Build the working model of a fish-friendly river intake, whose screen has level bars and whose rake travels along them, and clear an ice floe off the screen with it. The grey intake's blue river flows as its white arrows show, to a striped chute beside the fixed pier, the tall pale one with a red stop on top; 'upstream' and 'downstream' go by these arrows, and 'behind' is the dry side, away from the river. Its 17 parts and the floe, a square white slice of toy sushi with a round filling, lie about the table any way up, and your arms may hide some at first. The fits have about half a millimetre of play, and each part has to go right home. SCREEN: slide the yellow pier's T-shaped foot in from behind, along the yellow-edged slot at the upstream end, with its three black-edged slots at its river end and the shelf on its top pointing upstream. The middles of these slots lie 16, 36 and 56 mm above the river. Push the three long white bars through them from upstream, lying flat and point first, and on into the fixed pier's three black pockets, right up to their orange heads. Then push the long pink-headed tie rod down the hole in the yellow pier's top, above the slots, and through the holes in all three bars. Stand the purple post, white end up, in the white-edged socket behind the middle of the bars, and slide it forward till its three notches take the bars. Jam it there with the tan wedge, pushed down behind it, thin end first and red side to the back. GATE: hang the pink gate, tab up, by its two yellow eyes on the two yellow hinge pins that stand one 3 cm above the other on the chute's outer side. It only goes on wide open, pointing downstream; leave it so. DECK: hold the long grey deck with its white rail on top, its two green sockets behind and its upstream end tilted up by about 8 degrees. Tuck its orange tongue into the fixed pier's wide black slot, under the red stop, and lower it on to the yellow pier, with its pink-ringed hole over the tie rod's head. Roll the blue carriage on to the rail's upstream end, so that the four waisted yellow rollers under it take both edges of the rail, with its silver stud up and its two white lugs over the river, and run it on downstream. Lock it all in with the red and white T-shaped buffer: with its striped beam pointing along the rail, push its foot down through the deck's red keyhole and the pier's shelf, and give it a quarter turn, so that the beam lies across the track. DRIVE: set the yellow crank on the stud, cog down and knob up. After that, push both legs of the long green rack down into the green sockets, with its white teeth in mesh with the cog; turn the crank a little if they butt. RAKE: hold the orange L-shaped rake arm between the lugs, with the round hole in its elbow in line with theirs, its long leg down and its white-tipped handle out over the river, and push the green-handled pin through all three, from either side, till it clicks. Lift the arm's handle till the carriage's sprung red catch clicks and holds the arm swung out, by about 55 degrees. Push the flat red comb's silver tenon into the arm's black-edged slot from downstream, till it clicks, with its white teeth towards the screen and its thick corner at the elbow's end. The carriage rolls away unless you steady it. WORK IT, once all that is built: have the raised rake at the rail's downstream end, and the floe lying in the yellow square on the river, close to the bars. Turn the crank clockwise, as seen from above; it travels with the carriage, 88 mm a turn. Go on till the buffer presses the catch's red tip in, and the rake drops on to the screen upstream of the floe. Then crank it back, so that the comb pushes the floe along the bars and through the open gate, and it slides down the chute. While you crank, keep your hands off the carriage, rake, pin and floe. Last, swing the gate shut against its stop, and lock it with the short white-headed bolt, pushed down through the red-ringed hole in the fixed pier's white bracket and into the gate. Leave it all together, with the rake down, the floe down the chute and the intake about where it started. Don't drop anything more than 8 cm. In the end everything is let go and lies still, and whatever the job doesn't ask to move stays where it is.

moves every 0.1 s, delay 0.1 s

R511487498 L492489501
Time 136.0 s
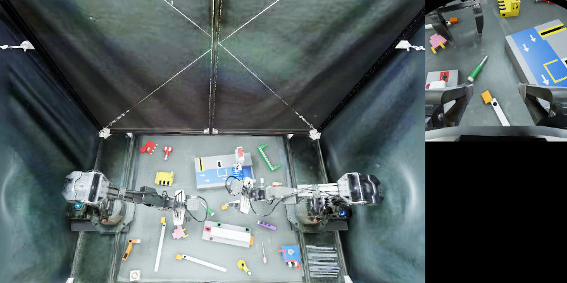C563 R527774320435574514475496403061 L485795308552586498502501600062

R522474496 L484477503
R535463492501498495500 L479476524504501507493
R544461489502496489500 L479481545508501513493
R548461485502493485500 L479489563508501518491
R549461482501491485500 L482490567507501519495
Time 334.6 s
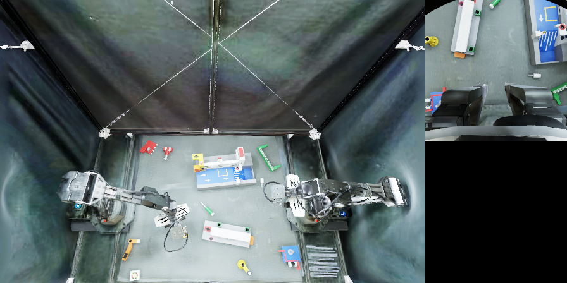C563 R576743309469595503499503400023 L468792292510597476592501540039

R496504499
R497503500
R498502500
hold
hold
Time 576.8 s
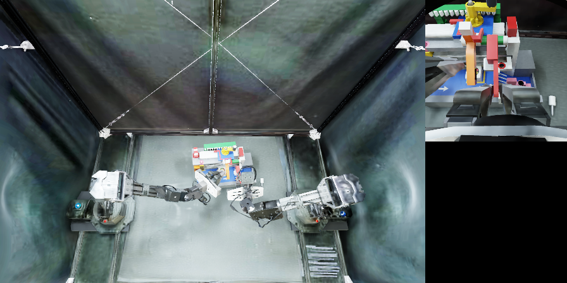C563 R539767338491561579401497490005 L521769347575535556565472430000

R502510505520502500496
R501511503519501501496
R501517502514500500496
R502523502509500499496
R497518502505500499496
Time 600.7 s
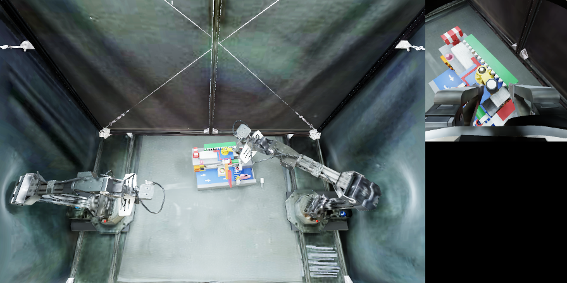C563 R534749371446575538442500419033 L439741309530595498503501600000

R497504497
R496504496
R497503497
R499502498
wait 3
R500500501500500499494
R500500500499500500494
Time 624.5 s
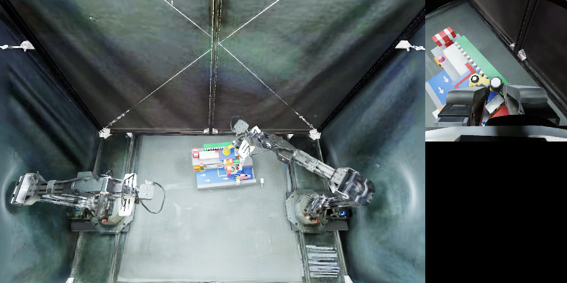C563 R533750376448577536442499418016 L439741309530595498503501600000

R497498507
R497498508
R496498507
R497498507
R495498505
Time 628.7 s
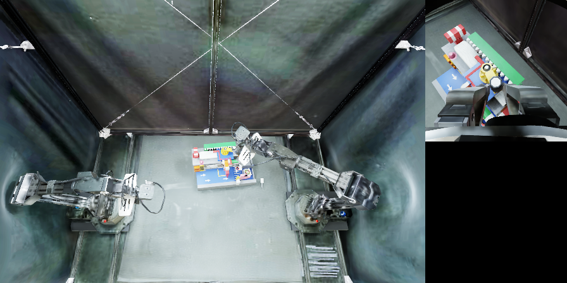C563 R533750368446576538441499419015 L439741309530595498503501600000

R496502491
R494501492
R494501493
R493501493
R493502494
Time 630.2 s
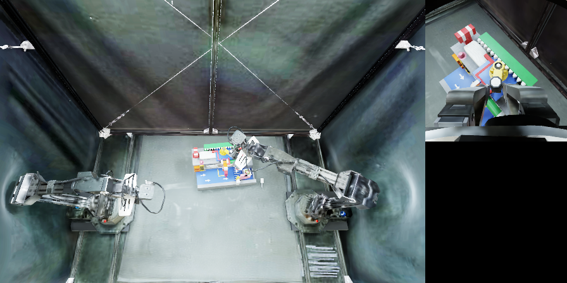C563 R529750364447576537442499418015 L439741309530595498503501600000

hold
hold
R500500500500500500514
R500500500500500500513
R500501500500500500509
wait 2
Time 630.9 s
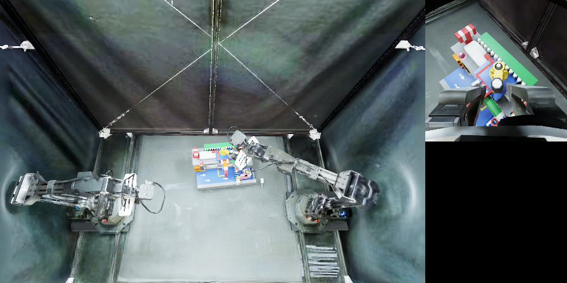C563 R529750364447576537442499418026 L439741309530595498503501600000

hold
R507492496
R513483492
R515485488499502501495
R512492485497505501495
R509505483494508500489
R509515482492509499490
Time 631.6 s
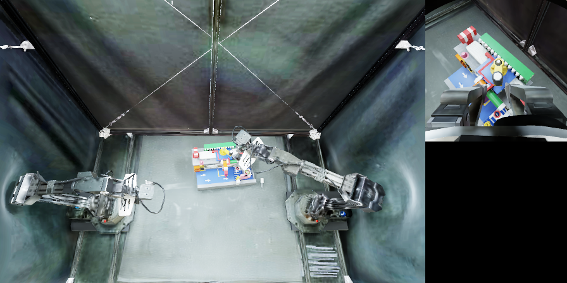C563 R533746361447576538438496421022 L439741309530595498503501600000

R510522480491512498489
R511524479490514498491
R511527478490515498493
R513527478491516498495
R516528477492519499500
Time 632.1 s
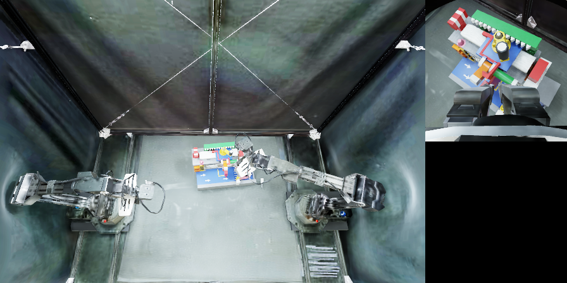C563 R535754352455582536422485439003 L439741309530595498503501600000

R517529476492520499500
R519531477493522499500
R521532478494523500500
R521532481496521500500
R519531485498518500500
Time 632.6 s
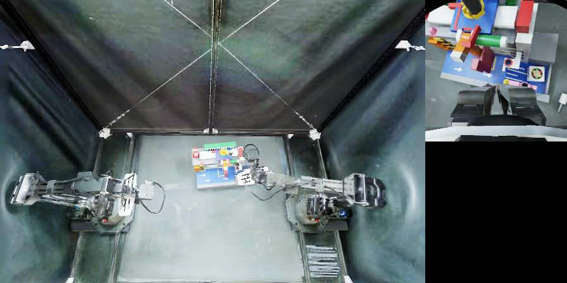C563 R541766342466586538407475473000 L439741309530595498503501600000

R515533491500511499500
R512538496500505498500
R508529505
R506517513
R506509513
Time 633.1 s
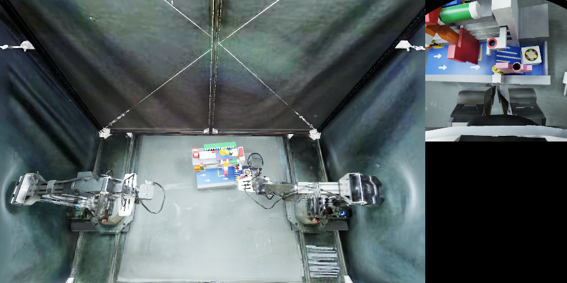C563 R543777339469586541405472486000 L439741309530595498503501600000

R507507509
R506506504
R506505502
R506505502
R506505502
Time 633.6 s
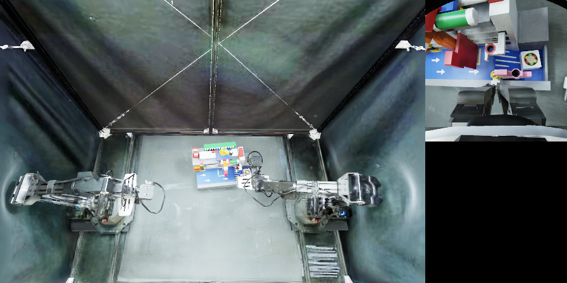C563 R543778341470586541405473487000 L439741309530595498503501600000

R506505502
R505503503
R503502502
hold
hold
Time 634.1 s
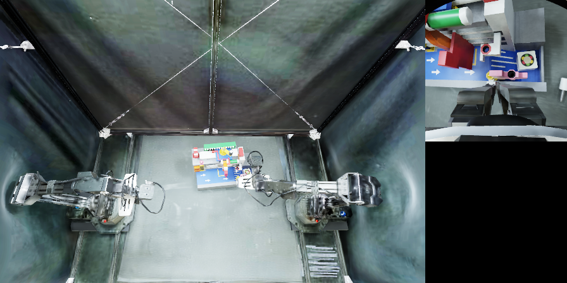C563 R545779342471587541404475487000 L439741309530595498503501600000

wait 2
R499499502
R498497505
R497496507
R497496506
R498496506
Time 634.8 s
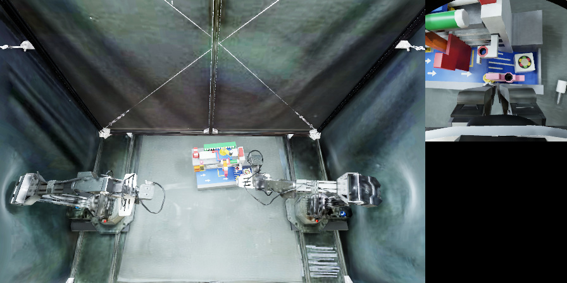C563 R546779343473587541404477486000 L439741309530595498503501600000

R497496506
R496496507
R495496507
R494495507
R492493508500500503500
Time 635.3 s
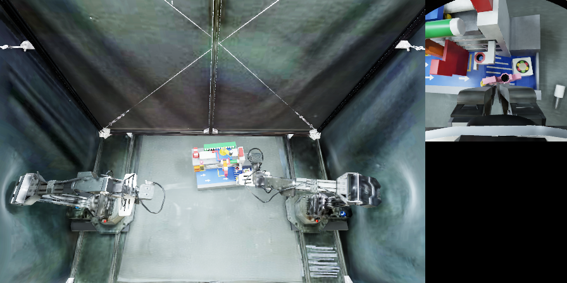C563 R546780346473587541404477486000 L439741309530595498503501600000

R492493508501500503500
R491494507501500503500
R491495507
R490494507
R489493508
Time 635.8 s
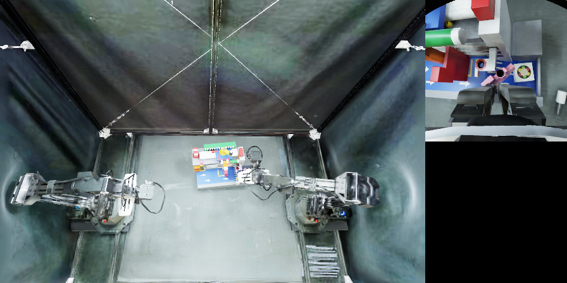C563 R545779348473587542404477486000 L439741309530595498503501600000

R489495504
R489497501499501502500
R491497500
R493495500
R494494500
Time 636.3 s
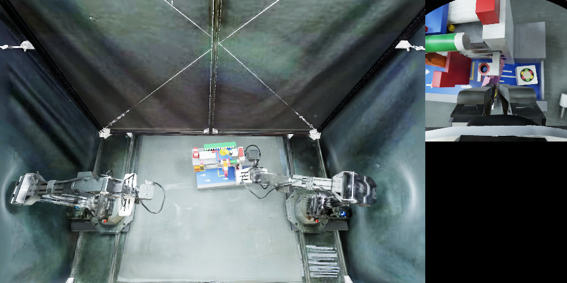C563 R544780349473587541404477486000 L439741309530595498503501600000

R494494500
R494494500
R495496501
R497497500
R498498499
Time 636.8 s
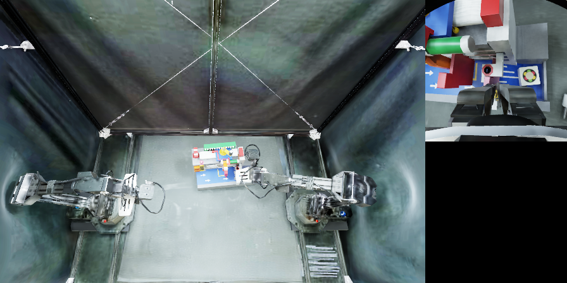C563 R542779350472587541404476486000 L439741309530595498503501600000

hold
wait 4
R507498499
R515497498
R518487494
R520481490
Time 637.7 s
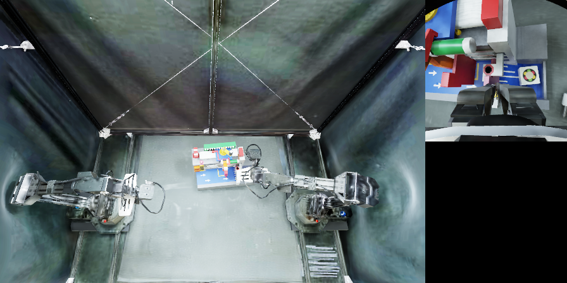C563 R544777349470586541404474487000 L439741309530595498503501600000

R521480496497501495510
R521483501494502491510
R529506508486505487518
R538529513480508483512
R542543511475510484517
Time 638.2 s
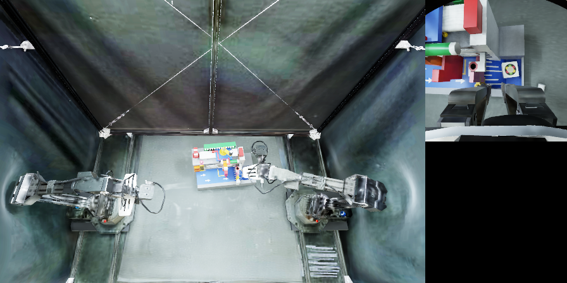C563 R554772349482593533402484491015 L439741309530595498503501600000

R541546505472510486512
R534538499473509491512
R529533496476508494507
R523527494478507498505
R521524492479507499500
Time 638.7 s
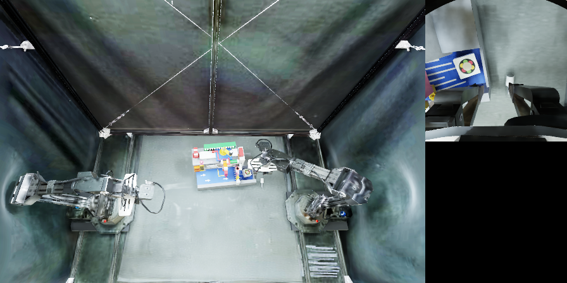C563 R568788351500600498400500505033 L439741309530595498503501600000

R519520491481507500500
R516517491483506501500
R511512492488504501500
R508507493493502500500
R506505493497501499500
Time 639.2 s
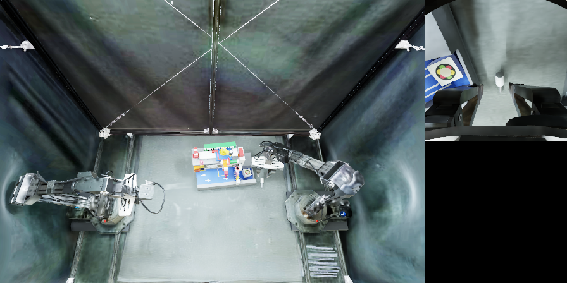C563 R573793350498597478401500512034 L439741309530595498503501600000

R505504493
R505504494
R504504495
R503503496
R502502497
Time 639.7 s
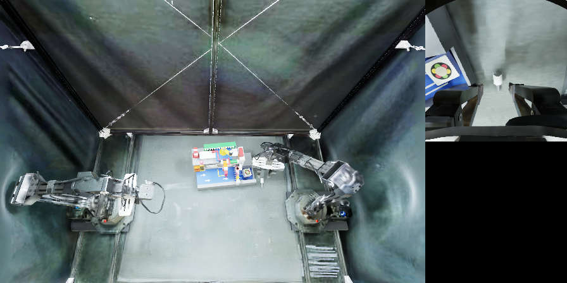C563 R574794349498597476401501512034 L439741309530595498503501600000

R502501498
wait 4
R500503500
R500506499
R500508499
R500508498
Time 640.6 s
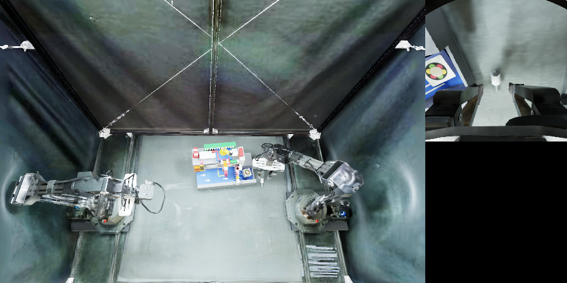C563 R574795348498597475401502513034 L439741309530595498503501600000

R500509497
R499508497499499501500
R499506498
R499506498
R499507497
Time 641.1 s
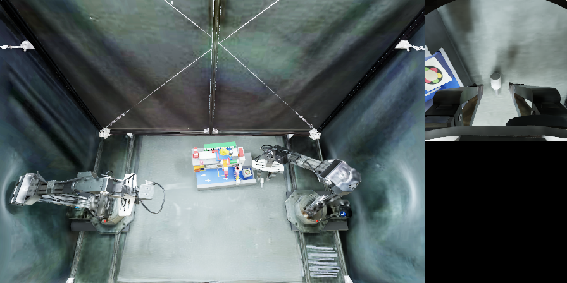C563 R574798347498597474401501513034 L439741309530595498503501600000

R500508497
R499509497
R499508497
R499508497
R499506497
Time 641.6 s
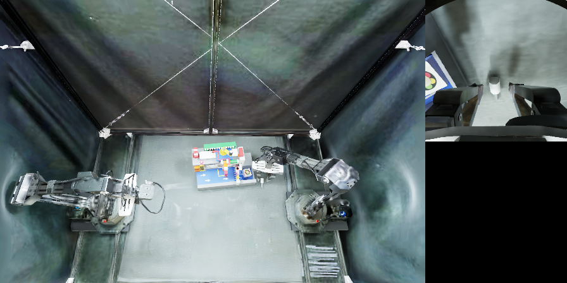C563 R574802347497597474401501514034 L439741309530595498503501600000

R498504497
R498502497
R499501497
R499500497
R499500498
R499500498
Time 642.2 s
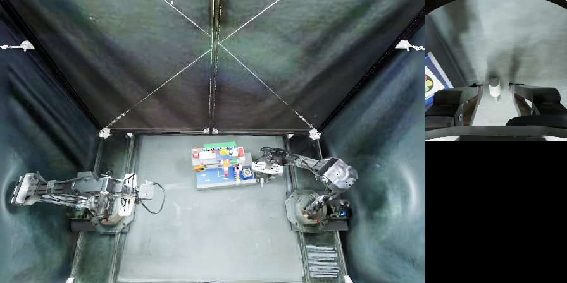C563 R574803346497597474401501514034 L439741309530595498503501600000

hold
hold
hold
hold
R500500500500500500466
R500500500500500500466
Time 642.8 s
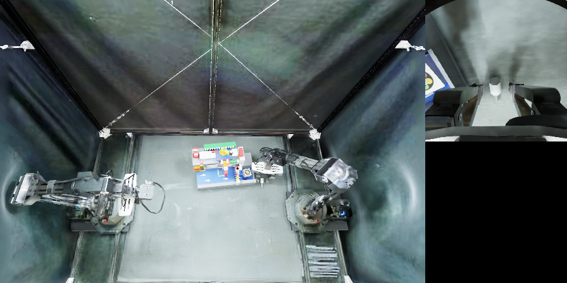C563 R574803346498597474401501513028 L439741309530595498503501600000

R500500500500500500478
R500500500500500500487
R500500500500500500487
R500500500500500500487
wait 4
R500489500
R500478499
R503482496501498496490
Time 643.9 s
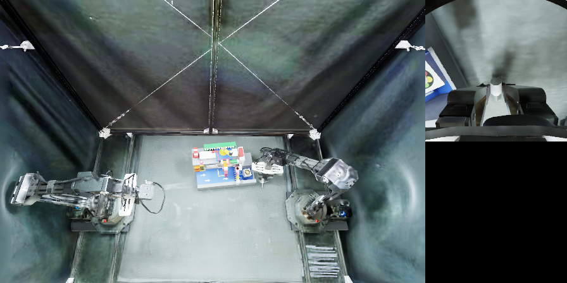C563 R574802345498596474401501512014 L439741309530595498503501600000

R505490495503496491490
R506497495505494488490
R506497496506494487490
R506496499508494487490
R506496501510493487490
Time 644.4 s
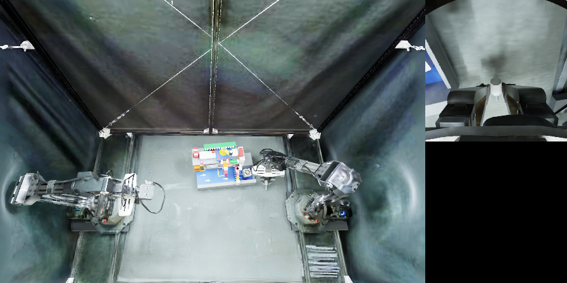C563 R578799342515596478402516507014 L439741309530595498503501600000

R505495503512493487490
R505494505513493487490
R504492508515493487490
R502491509516492488490
R499489511518492490490
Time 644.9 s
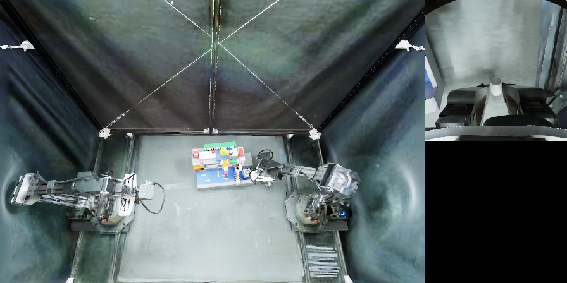C563 R582798342536593498407536501014 L439741309530595498503501600000

R497489513519492491490
R493487514521493493490
R491485515521492494490
R488484514522492496490
R486483514522492497490
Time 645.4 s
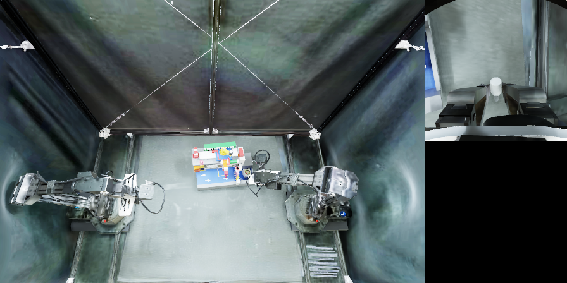C563 R582794346545585528411546503014 L439741309530595498503501600000

R482482513522492500490
R479481512522492501490
R474478511524491504490
R470475510525490505490
R468474508524490507490
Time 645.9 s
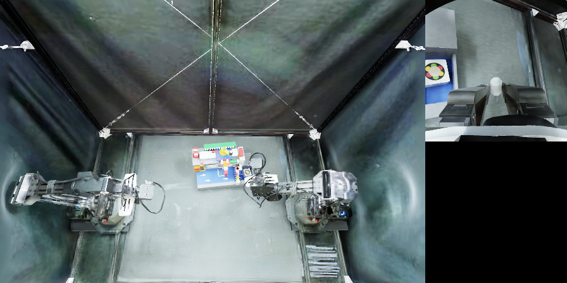C563 R575787351539571558410544506014 L439741309530595498503501600000

R467474506523490509490
R463471503523488512490
R459469499524487514490
R455466494524486517490
R454464491523485519490
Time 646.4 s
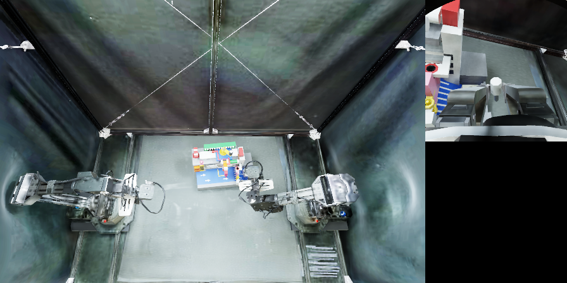C563 R560776352516552584404527503014 L439741309530595498503501600000

R456467489520485519490
R460470489517486518490
R466477495513489515490
R470482501510490513490
R478491513506494508490
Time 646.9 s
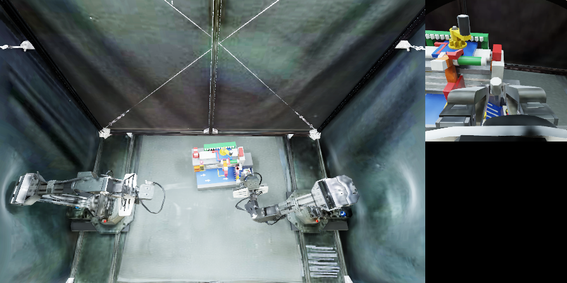C563 R544765348488531594401503487014 L439741309530595498503501600000

R486499523504497504490
R493505527502500502490
R496509525
R498506515
R499503508
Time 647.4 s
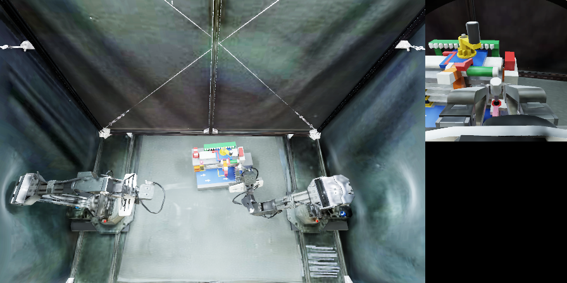C563 R539767356483528595402498482014 L439741309530595498503501600000

R500499504
R500499503
R500499503
R500499503
R501499503
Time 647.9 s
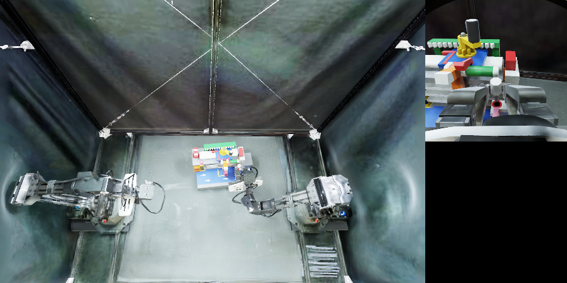C563 R539767356482527595402498482014 L439741309530595498503501600000

R501499503
hold
hold
hold
hold
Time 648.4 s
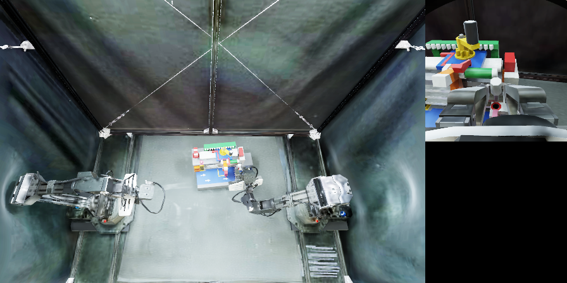C563 R539767357483526595402498482014 L439741309530595498503501600000

R498497499497500501490
R496495499494500501490
R496495500492500501490
R496494500492500502490
R496495500491500502490
R496495499491499501490
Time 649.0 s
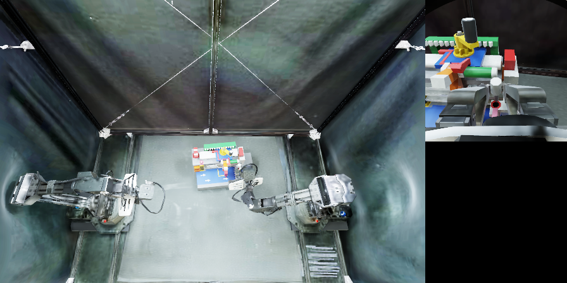C563 R539767357483534592401498483014 L439741309530595498503501600000

R497498500491500501490
R499501500492500500490
R498499500494500501490
R497497499497499502490
R496495499
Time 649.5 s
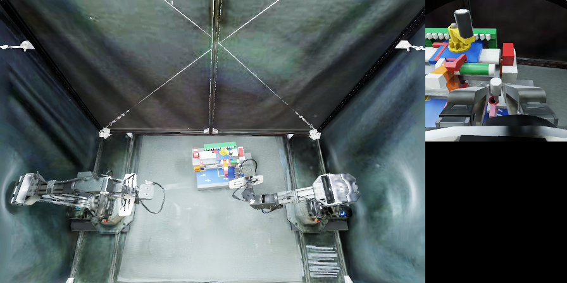C563 R540769357485544588401498484014 L439741309530595498503501600000

R496495498
R497495499
R497495499
R497496499
R497497499
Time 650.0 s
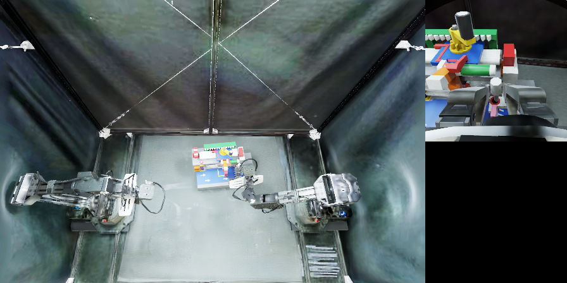C563 R540768357484544588401497483014 L439741309530595498503501600000

R498498499
R498498500
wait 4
R501503500500501499490
R501506500
R502508500
R503510500500500498490
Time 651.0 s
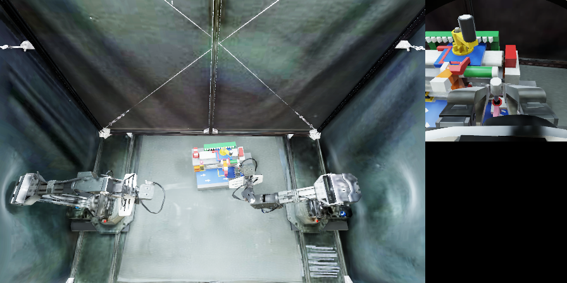C563 R539768357483544588402496483014 L439741309530595498503501600000

R503511500
R504512500500500497490
R504513500500500497490
R504513500
R505513500
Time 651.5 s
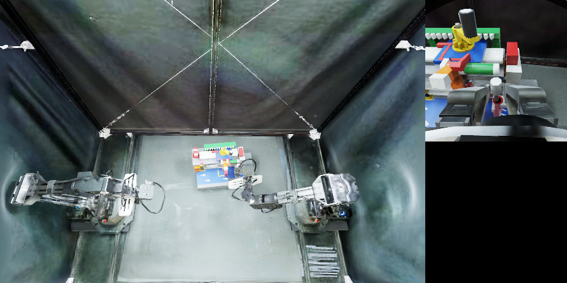C563 R538769357483544588402497482014 L439741309530595498503501600000

R505513500
R505514500
R504514500
R504514499
R504513499
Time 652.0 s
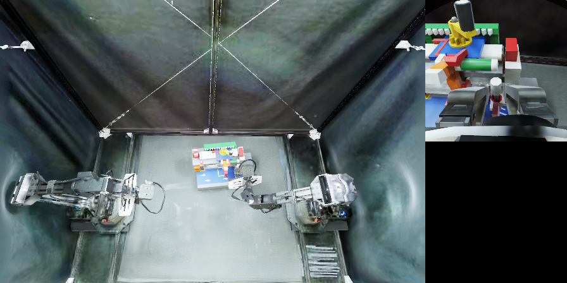C563 R539772357483544588402497483014 L439741309530595498503501600000

R504512499
R504513499
R503513499
R502511499
R500508499499500500490
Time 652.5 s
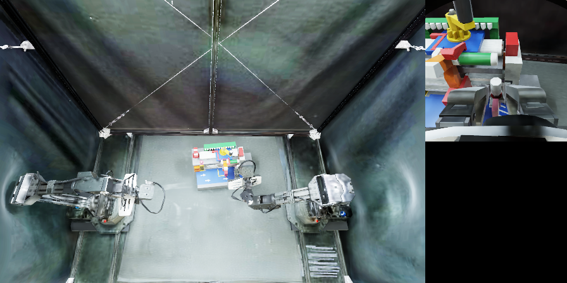C563 R539774357483544588402497483014 L439741309530595498503501600000

R500505499
R501505499
R500500500
hold
hold
hold
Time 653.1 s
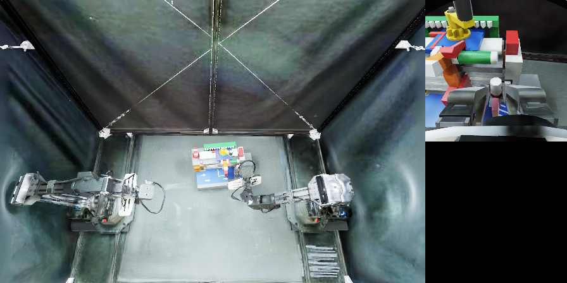C563 R539774357484545588402497483014 L439741309530595498503501600000

hold
hold
R499501499
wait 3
R500504500
R500505500
R500506500
R500506500
R501507500
R500506500
